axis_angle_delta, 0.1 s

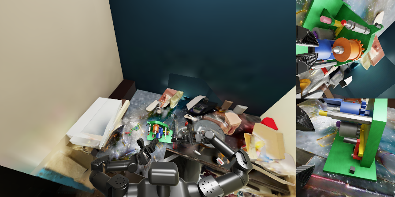R 417 -177 96, 17 68 -71, 6 -72 -69, 69. L 421 -4 144, 79 -50 -36, -13 -71 70, 13. Camera -75 76 1192, 70 -1 -71, -2 -100 0

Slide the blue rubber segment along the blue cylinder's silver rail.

right position: 0.0 0.0 0.0; rotation: -0.21 0.57 -0.79 0.1; gripper: 7.0
left position: 0.2 -0.2 0.1; rotation: 0.07 -0.27 -0.96 0.3; gripper: 0.0
